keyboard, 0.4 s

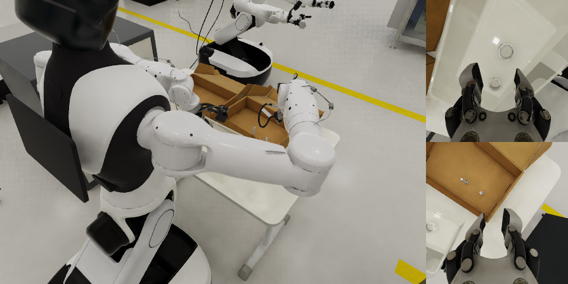R 276 704 841, 8 85 52, 99 0 -16, 33. L -30 776 832, 34 94 -4, -10 0 -99, 64. Camera 879, 0 69 72, 100 0 0

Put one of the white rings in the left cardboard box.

L> d3 f18 s12 e1
